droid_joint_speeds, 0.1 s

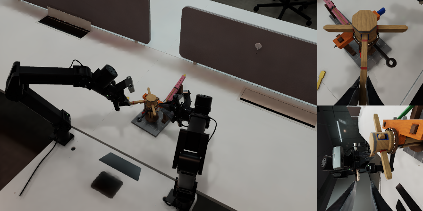R joints 15 74 40 0 -71 56, 235 -70 196, -1 98 -18, 0 -18 -98, 24. L joints -45 61 47 -34 1 5, 216 89 151, 43 -49 -76, -75 -66 -1, 10. Camera -491 -472 1125, 58 33 -74, 50 -86 0

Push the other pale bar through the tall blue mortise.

[0.00, 0.00, 0.00, 0.00, 0.00, 0.00, 0.72, -0.02, 0.27, 0.15, 0.12, -0.01, -0.02, 0.94]
